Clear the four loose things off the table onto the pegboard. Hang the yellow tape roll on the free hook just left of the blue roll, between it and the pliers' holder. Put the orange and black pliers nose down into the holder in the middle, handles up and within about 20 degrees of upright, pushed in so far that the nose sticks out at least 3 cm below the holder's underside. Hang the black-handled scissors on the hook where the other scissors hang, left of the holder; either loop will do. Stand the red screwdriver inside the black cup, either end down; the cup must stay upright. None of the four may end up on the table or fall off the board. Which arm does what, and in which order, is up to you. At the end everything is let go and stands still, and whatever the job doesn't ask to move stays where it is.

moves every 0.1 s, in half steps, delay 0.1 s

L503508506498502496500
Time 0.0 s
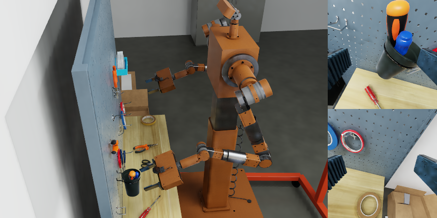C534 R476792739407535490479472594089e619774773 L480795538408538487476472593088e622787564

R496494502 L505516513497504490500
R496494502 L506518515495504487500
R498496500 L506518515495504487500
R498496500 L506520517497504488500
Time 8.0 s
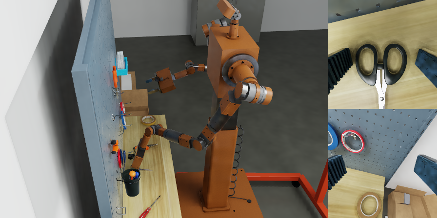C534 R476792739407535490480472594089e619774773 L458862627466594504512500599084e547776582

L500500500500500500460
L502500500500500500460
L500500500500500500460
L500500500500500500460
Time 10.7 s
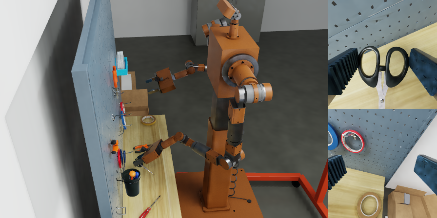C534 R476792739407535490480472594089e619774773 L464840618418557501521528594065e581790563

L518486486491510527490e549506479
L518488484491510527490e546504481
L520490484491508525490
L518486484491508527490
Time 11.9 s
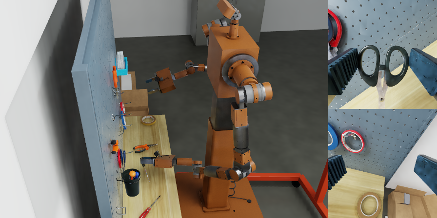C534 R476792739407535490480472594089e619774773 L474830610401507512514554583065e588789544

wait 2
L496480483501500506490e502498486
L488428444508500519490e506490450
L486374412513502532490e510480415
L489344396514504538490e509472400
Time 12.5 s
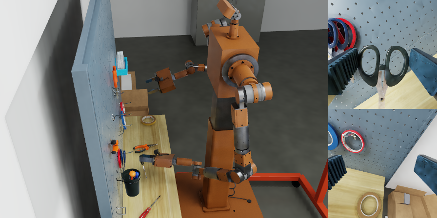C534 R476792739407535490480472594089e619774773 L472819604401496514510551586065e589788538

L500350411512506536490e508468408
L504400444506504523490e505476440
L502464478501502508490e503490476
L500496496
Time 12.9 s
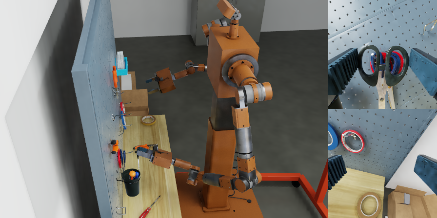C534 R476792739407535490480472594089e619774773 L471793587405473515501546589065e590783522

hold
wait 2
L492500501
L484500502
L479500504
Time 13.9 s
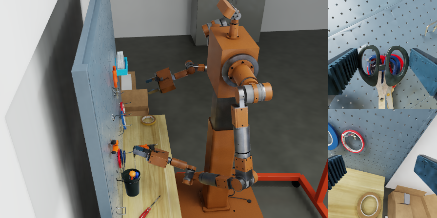C534 R476792739407535490480472594089e619774773 L466792588405473516502546589065e585783523

L484504498
L486506498
L488508499
L488508499
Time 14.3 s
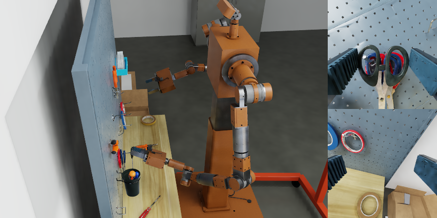C534 R476792739407535490480472594089e619774773 L463794588405474516503546589065e583783524

L490506499
L492504497
L492506499
L492506499
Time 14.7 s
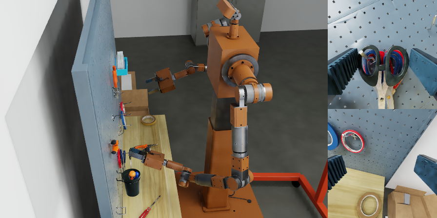C534 R476792739407535490480472594089e619774773 L461795587405474516502546589065e581783524

L492506499
L494504499
hold
hold
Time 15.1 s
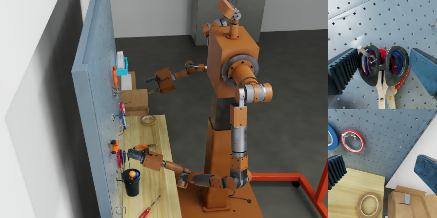C534 R476792739407535490480472594089e619774773 L460796587405473516502546589065e580783525

hold
hold
L500500500500500500524
L500500500500500500524
L500500500500500500519
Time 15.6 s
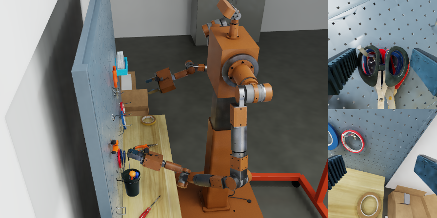C534 R476792739407535490480472594089e619774773 L460796587405473516502546589081e580783525

L500500500500500500507
hold
hold
hold
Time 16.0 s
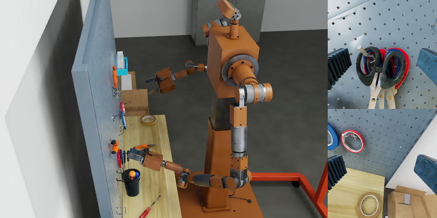C534 R476792739407535490480472594089e619774773 L460796587405473516502546589088e580783525

L510500501
L522500502
L526500501504498498500
L526498501507496495500
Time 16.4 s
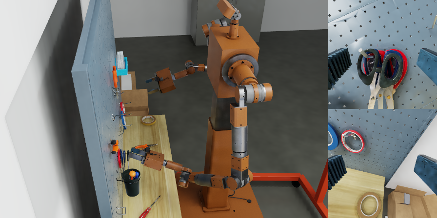C534 R476792739407535490480472594089e619774773 L462795587405473515502545589088e582783525

L520498498516490486500
L517496494522484480500
L515494496525484479500
L513494495527484477500
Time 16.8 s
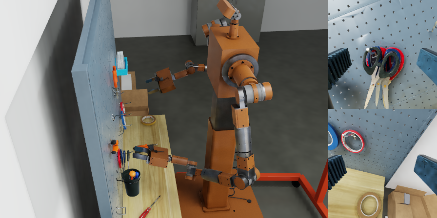C534 R476792739407535490480472594089e619774773 L466795587402483505499533594088e592786530

L511494495527482479500
L511494495527482479500
L509494495527484479500
L509494495527484479500
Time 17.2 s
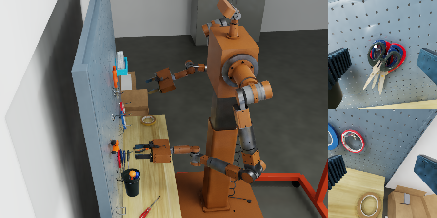C534 R476792739407535490480472594089e619774773 L468794585401501490490515598088e602789543

L510494497525484477500
L510494497527482479500
L509492495527482479500
L508492497525484479500
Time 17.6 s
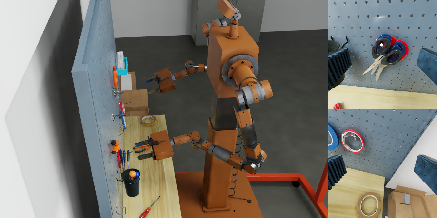C534 R476792739407535490480472594089e619774773 L470793584405524478477497597088e606790561

L508492497526484481500
L506492497527484479500
L502492500513492489500
L498494504
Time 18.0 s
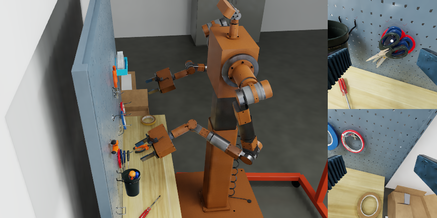C534 R476792739407535490480472594089e619774773 L472792583412540474466486593088e605790573

L500500500
hold
hold
L501518494504498496500e498500496
L500560480513494489500e496502477
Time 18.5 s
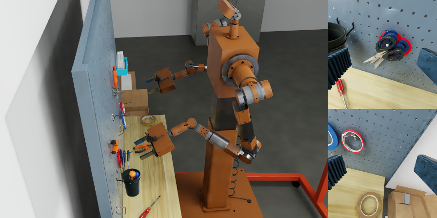C534 R476792739407535490480472594089e619774773 L472792583412541475466484593088e604790572

L501610456522490482500e491504455
L506644428529482477500e487504436
L517662401533472472500e484502426
L525658382535466472500e483500422
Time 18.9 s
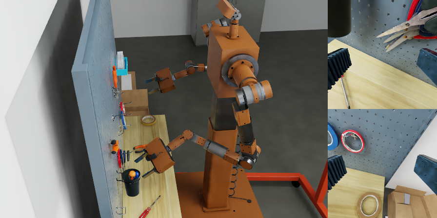C534 R476792739407535490480472594089e619774773 L474824570426562475449471581088e602791562

L532640373533460475500e482496424
L536612377528458479500e483494432
L529578399522466486500e488494446
L517542438513480493500e494496467
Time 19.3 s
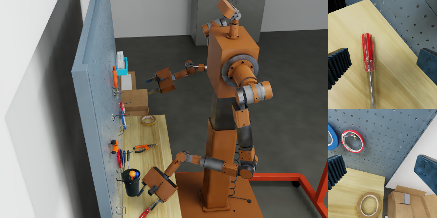C534 R476792739407535490480472594089e619774773 L481848547443578472425466557088e599790549

L507514477504492496500e497498488
hold
hold
hold
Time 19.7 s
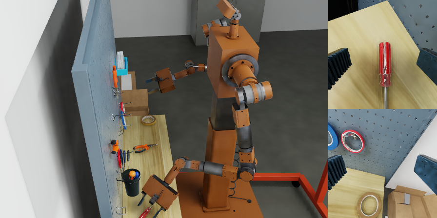C534 R476792739407535490480472594089e619774773 L482851540447580471421466551088e598789545

hold
L496508504500500500492
L489516507498502500492
L488520503498502500487
L486520498500500500490
